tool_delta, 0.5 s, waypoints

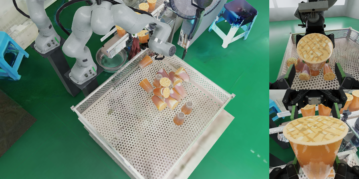R 76 1243 1068, -49 54 69, 82 1 57, 68. L 42 1199 1119, 57 17 -80, -81 -1 -58, 88. Camera 1399, 0 88 47, 100 0 0

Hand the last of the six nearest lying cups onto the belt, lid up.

R500500500500500500459 L506500540500499500500
